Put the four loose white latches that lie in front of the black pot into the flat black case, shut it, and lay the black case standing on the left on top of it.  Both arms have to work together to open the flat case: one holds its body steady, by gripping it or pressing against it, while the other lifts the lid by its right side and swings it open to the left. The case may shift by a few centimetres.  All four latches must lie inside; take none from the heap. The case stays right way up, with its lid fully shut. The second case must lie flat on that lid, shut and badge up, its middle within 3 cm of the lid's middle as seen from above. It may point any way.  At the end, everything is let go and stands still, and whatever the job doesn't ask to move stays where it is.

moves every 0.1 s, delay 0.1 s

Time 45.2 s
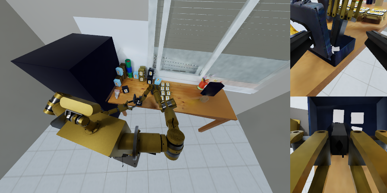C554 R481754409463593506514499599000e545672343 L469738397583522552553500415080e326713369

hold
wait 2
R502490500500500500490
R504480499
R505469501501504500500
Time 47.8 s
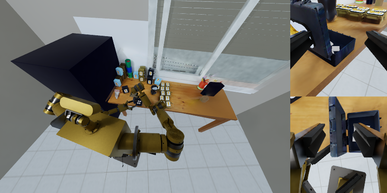C554 R466723412490589545598518487045e522676338 L469738397583522552553500415080e326713369

R496499500e501496502
Re504497503
hold
hold
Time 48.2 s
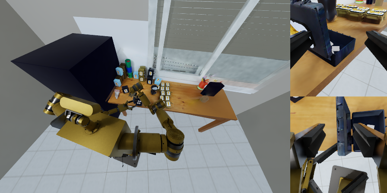C554 R463722412489589545598518487045e521675339 L469738397583522552553500415080e326713369

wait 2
R501510504500499500500
R502520509500497501500
R502526511499498500489
R501528512499500499489
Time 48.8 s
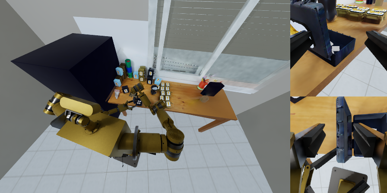C554 R464727415488588545598519490044e524677338 L469738397583522552553500415080e326713369

R507513505500500505492 L494500499
R517500497501500511500e541521497 L487499498
R525498499502500514500e552527492 L476494497
R529501499502500514500 L468489495
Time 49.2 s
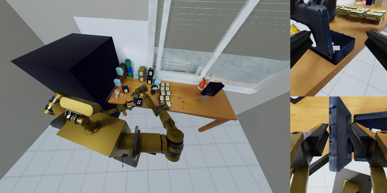C554 R466730416477586546595530491034e533683336 L466737396583521552553500415080e323713369

R531507498501501515500 L467491508509493505500
R529511498501501515500 L470495522518487509500
R529516498501502516500 L471493522519485511500
R527519497500501516500 L467492526519483513500
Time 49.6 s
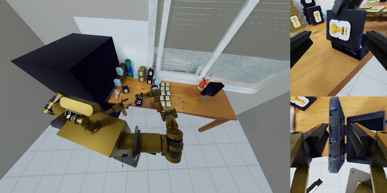C554 R476731416457577548585552493034e552696327 L451732403573518566563521425080e319714365

R525523495500501515500 L467490526516482513500
R523525496500502516500 L463489528515480514500
R518524495499501514500 L462487528512480514500
R515522496499501512500 L459486530509479514500
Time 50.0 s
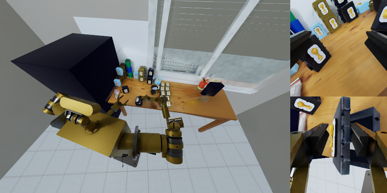C554 R483737415440563550570571495034e565706313 L435728416547511588572552455080e327717358

R515515497499501506500 L458485530504478514500
R517510496 L457483530500477514500
R522502496 L459482529493479511500
R528500495 L461482528489480510500
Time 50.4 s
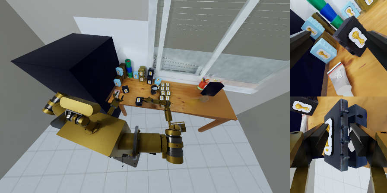C554 R490742414435558550564577494034e570709306 L415722430513514598568571481080e339718354

R531495492499498501500 L466481526484483508500
R532490488498497501500 L470482524480484505500
R531488490498498501540 L477483522477487502500e552474524
R527488491498498501540 L482483521473489501500
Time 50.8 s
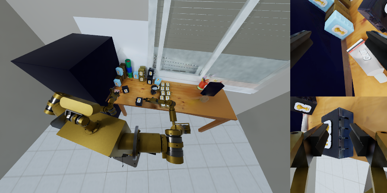C554 R501738410433557547563578495040e578706304 L398716441483540590562576478080e356712360

R523490492498498501531 L490484519472492499500
R519491493499498501512 L496485518473495498500
R515494495 L502489518472498496500
R511496497499500500500 L507490518472500495500
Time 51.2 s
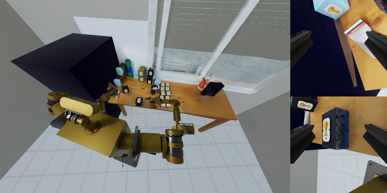C554 R510734406430557543561579495075e584703303 L393713448474573563564562454080e374694376

R506497499 L514493517474504494500
R502499500 L518495517476507493500
L522500516479510491500
L527502516481512490500
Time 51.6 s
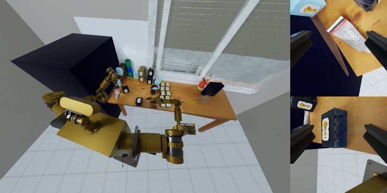C554 R512734406430558542562579494075e586702303 L399714453486594531562533428080e379672391

L534506517486515488500
L540511518489517486500e487468520
L538511515493516486500
L532510515497514487500
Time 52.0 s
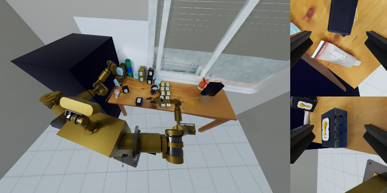C554 R512734406430558542562579494076e586702303 L416719460509599512544506410080e376659400

L526508510500510490500
L518507506500507493500
L509504503500504497500
L500502500
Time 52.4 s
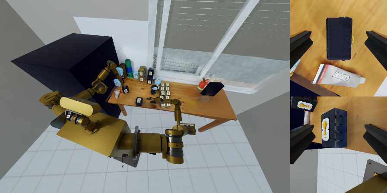C554 R512733406430558542562579494076e586702303 L426722464524597508531500405080e374656402

hold
hold
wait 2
L504507501500495499500
L508513502501491499500
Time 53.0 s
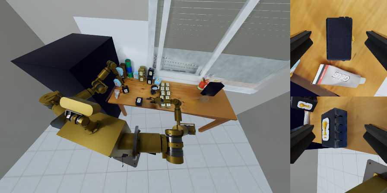C554 R512733406430558542562579494076e586702303 L426722464524597508532500405080e374656402

L509523501501494500500
L510528501500496500500
L506524500
L503517499
